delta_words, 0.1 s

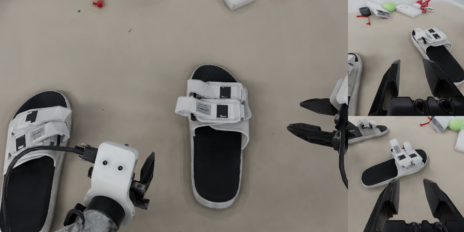R 192 542 268, -74 51 44, 52 1 85, 40. L -51 549 213, 30 42 86, 95 -1 -32, 35. Camera 661, 0 89 45, 100 0 0

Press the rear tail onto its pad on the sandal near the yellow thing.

done
